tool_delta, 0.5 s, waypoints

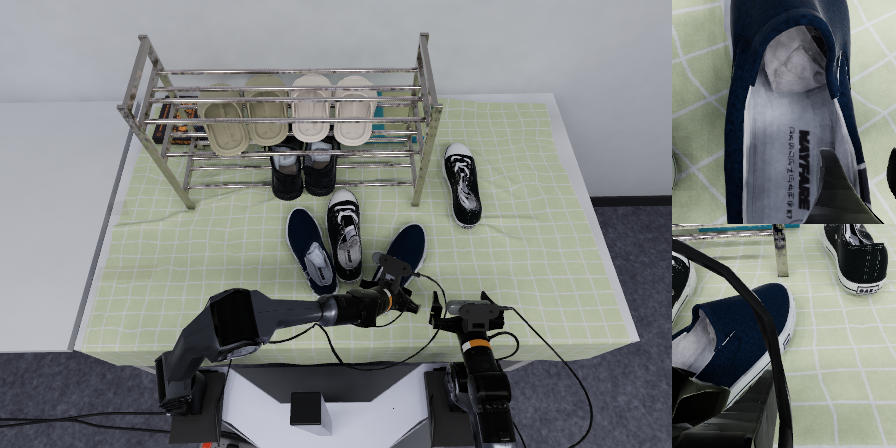R 265 890 288, -1 44 90, 100 1 0, 100. L 141 958 327, 43 80 42, 84 -19 -51, 33. Camera 1015, -1 88 47, 100 1 0

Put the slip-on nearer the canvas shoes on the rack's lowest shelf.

L496496507499499500467
